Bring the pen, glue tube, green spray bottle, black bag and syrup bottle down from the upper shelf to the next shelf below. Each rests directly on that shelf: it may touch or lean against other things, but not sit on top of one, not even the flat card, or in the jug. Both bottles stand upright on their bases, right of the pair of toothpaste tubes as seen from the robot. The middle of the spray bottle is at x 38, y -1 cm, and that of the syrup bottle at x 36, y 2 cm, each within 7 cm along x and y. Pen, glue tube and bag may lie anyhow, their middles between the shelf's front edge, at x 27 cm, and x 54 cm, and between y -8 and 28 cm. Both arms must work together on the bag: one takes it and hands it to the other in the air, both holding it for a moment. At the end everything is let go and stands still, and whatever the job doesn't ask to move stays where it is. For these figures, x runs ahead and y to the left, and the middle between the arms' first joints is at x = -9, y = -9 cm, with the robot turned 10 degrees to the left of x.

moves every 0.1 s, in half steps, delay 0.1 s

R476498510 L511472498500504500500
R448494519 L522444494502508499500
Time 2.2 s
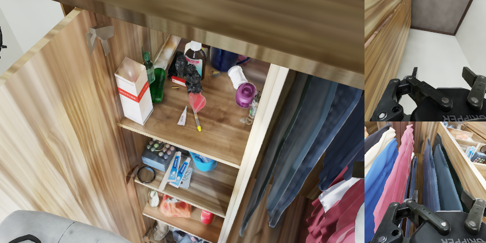C556 R592645317509589546402499522088e541632185 L387645392510589545402500522088e427584251

R424492529502500499500 L533416492503512501500
R434492526 L530420492504510500500
R428492527504500502500 L535412488505512497500
R422490530507498503500 L537408485506514494500
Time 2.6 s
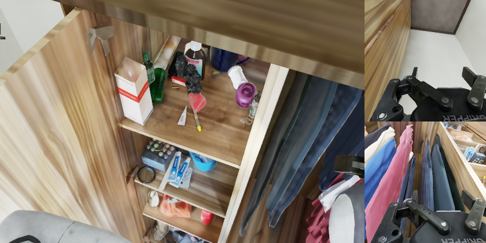C556 R584644320511589545402501521088e543631185 L390636392510589544403498526088e427584250

R411488534507498503500 L544398483506516494500
R430488528507500503500 L538416486506514494500
R429488529 L544414488507514496500
R422488533505500504500 L547412486506516494500
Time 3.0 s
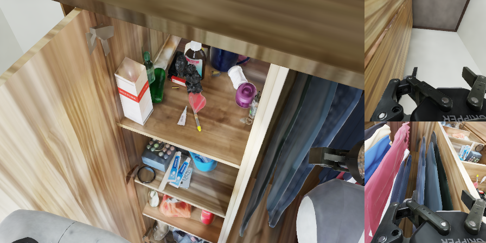C556 R574643324511588546402501521088e545631184 L393625390512589544405498530088e427585249

R410486537 L555404483506518494500
R428488531 L545420485506516494500
R426488532502498503500 L550420482507518496500
R419486536 L558420480507520496500
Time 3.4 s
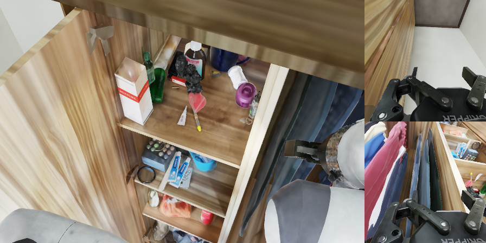C556 R564643328511587548402502520088e547629184 L398615389515588545406498535088e426586248

R408488541503498505500 L567412476507522496500
R426490532 L555428479507518496500
R423494534 L560430476507518496500
R419496536502500503500 L567434472507520496500
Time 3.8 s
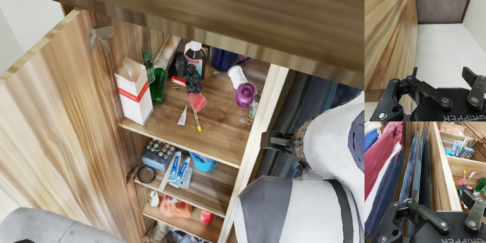C556 R555642332511586549402502520088e548625185 L405607388517588545409497540088e426586247

R406498542 L580430466507522496500
R424498533 L564442471505518497500
R423504534503498505500 L569446468506518499500
R420510538503498505500 L577452466506520499500
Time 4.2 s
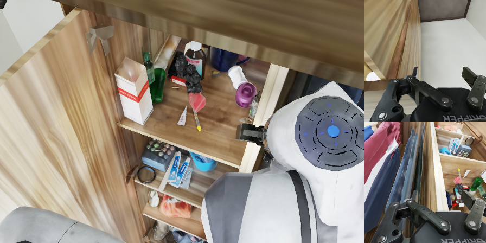C556 R545643336513585550402503520088e547620188 L413599385520587545412496547088e426587246

R410514544504498507500 L591450462506522499500
R427512534501500506500 L573460466505518497500
R428518536501500506500 L575466462505518497500
R426522540501500506500 L582472458505518497500
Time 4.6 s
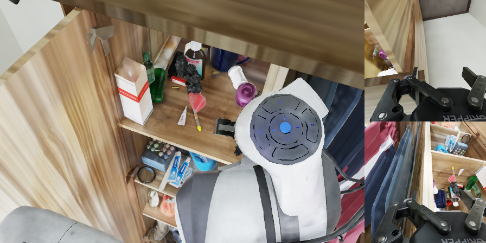C556 R535646342513584552402503519088e546614191 L424594382522587545416493554088e426588244

R418530546501500506500 L596474454505520497500
R434524537501500506500 L579482460505516497500
R436528541501500506500 L582494458505516497500
R438530544501500506500 L587502455503516498500
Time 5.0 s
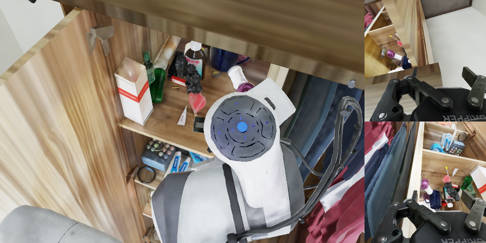C556 R526650346512583554402503518088e545609195 L434591379524586545420491559088e426590242

R432536550503502505500 L600506450503516498500
R446528542501502506500 L581506456502512496500
R445530544501504506500 L582508454504512495500
R441532549501502506500 L584512453504514495500
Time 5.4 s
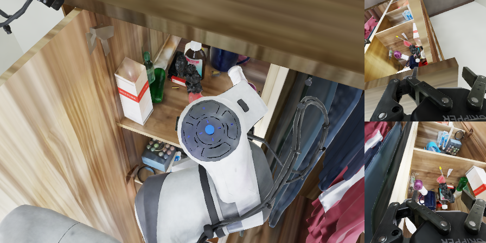C556 R518656351512582555402503518088e541603201 L446591375525586544425489565088e425592240

R435534551503502505500 L590514451505514497500
R445530544501502506500 L577512457505510497500
R463516531500502507500 L570510461504510495500
R477504521500502507500 L561508466506508494500
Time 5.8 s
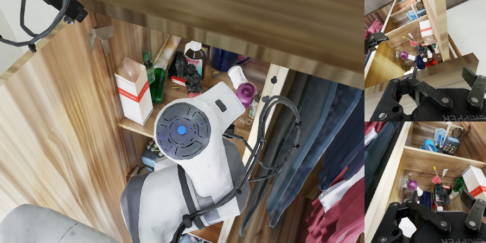C556 R511662357513582556402503518088e537599206 L456593370526587542429487570088e425594237

R487494513500502507500 L557506471506508494500
R489492509501502506500 L552506474506506494500
R491492508501502506500 L547504477506504494500
R492492507501502506500 L541502478505504492500
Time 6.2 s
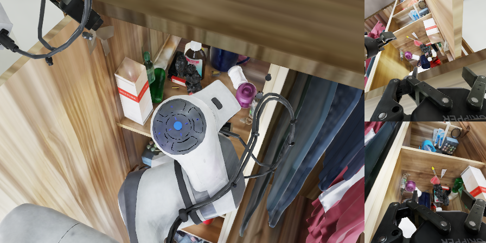C556 R510662357512582556402502518088e536597208 L462594368527587542432486572088e424595236

R494494506 L536502479505504492500
R497496507 L534500480505504492500
R499498505 L534500480505504492500
Re490506499 L534500480503502493500
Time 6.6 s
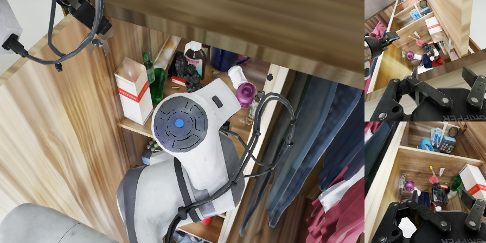C556 R509661358511582556402500519088e535597208 L464595367527587542433486573088e424595236

Re490506499 L529500483503502493500
L523500484503500493500
L520498486505500492500
L517498485505500492500
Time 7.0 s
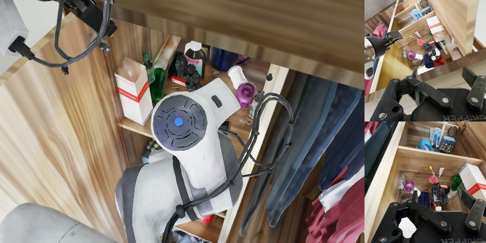C556 R509661359510582556402499520088e534598209 L466595366527587541434486574088e424596236

R503498498 L517498485505500492500
R503498498 L517498485505500492500
R503498498 L513498487503500493500
R503498498 L508500490
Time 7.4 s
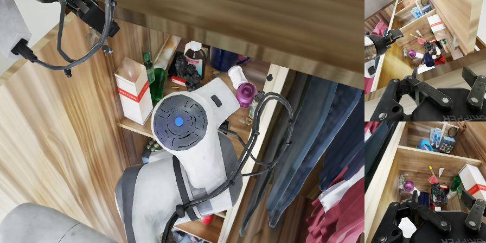C556 R509662359510582556402500518088e534598209 L468595365529586543434486573088e423597235

R503498498 L504500495
R503498498
R503498498
R503498498 L500500504
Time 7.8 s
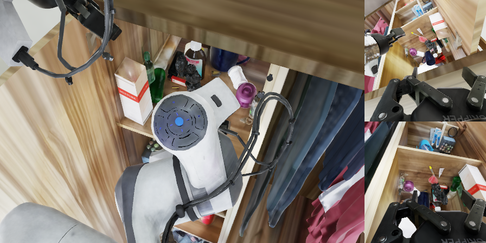C556 R509662359510582556402500518088e534598209 L469595364530585543433486573088e422598233

R503498498 L500500504
R503498498 L498498504
R503498498 L498498504
R503498498 L498498504
R503500498 L498498504
R503500498 L498498504
L498498504
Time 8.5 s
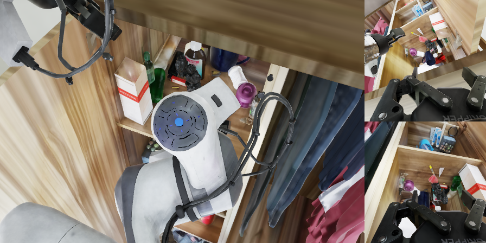C556 R509661358510582556402500518088e534598208 L469595364530585543433486573088e422598233

L498498504
L498498504
L498498504
L499498503
L499498503
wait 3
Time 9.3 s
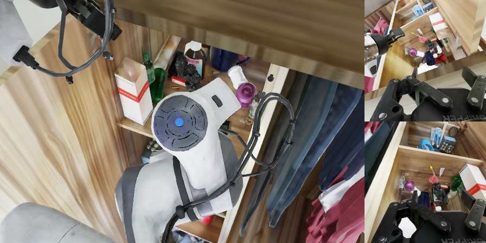C556 R509661358511582556402500519088e534598208 L469595364530585543433487573088e423598234

hold
hold
hold
hold
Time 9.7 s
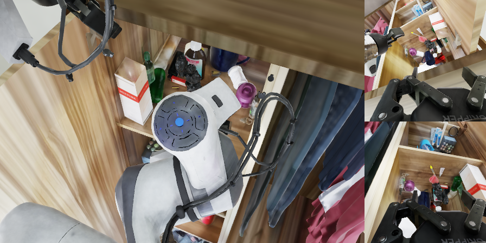C556 R510661358511582556402500519088e535598208 L469595364530585543433487573088e423598234

hold
R496498498e504498500
R489492497499500503500e516488504
R478482494498500508500e536474509
R464472491497498514500e561456520
R449466489494498517500e588434534
R441468491490498522500e609414558
R433480498484498524500e622398588
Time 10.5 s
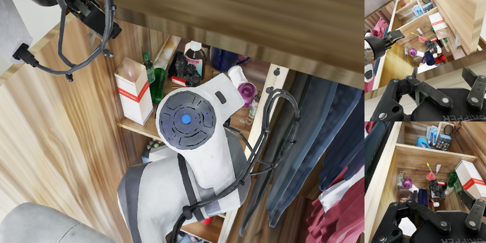C556 R507655357506581558402494518088e541596208 L469595364530585543433487573088e423598234

R434498511479500524500e623388620
R438518525477502523500e615388650
R442540539475506520500e602394675
R445564552476508514500e581406694
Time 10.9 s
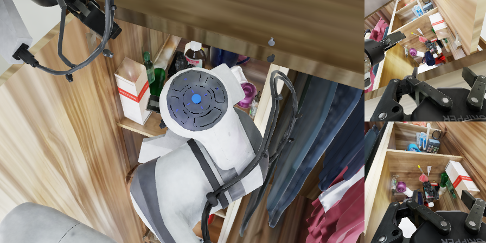C556 R502650357496585552404483520088e559584220 L469595364530585543433487573088e423598234

R446590562476510507500e554420708
R449614567479512501500e525436713
R454634572484512493500e494454713
R462648574489512486500e465470703
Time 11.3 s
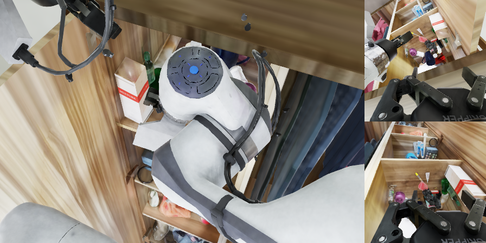C556 R499662363496590544406482528088e569574242 L469595364530585543433487573088e423598234

R470654571495512480500e439486687
R477654572501510474500e418498667
R484646568506508471500e405508645
R491634566512506470500e396516622
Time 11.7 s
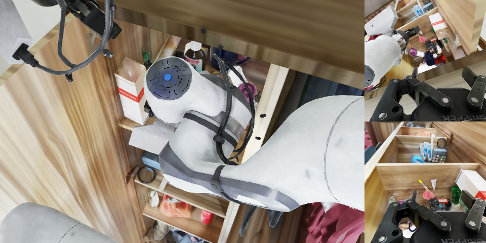C556 R500679370506591540406491534088e566572262 L469595364530585543433487573088e423598234

R494618564518502471500e394522600
R495600559519500473500e398524579
R493584551519498477500e408526564
R491566543517496481500e419524548
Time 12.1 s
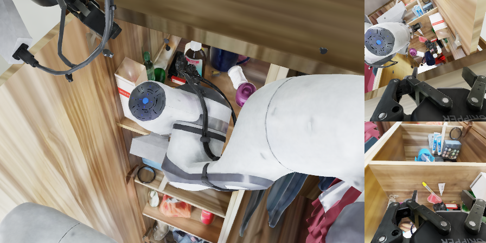C556 R503694377520587545407502537088e556573274 L469595364530585543433487573088e423598234

R485548534514496485500e433520533
R482532525511494491500e448516522
R479522519510494494500
R481518516509494495500
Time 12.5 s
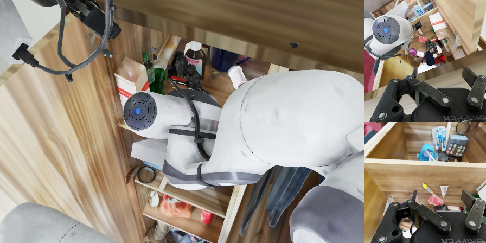C556 R503699380524585547407506537088e551575278 L469595364530585543433487573088e423598234

R482518513509494495500
R484520512509494495500
R486520511507496496500
R489518509505498497500
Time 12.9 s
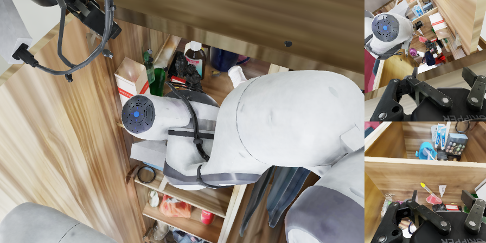C556 R502700381524583550407506535088e549575279 L469595364530585543433487573088e423598234

R493510509
R497502507
R501496502
R502494499
